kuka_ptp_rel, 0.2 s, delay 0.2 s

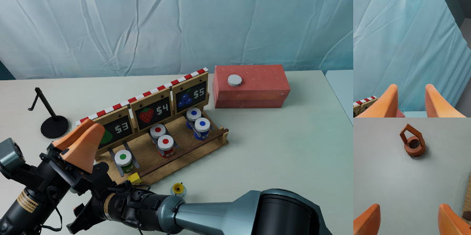R joints 65 111 -64 -9 2 36, 210 156 108, 31 64 -70, 69 -66 -29, 61. L joints -46 61 -21 -6 -55 -25, 243 86 376, 73 -59 34, -68 -57 46, 29. Camera -13 -46 746, 59 -3 -80, -5 -100 0

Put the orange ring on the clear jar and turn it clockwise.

R: PTP_REL {A1 1.39, A2 4.48, A3 -6.68, A4 -2.82, A5 5.14, A6 2.77}
R: GRIP(61.9)
L: GRIP(29.9)
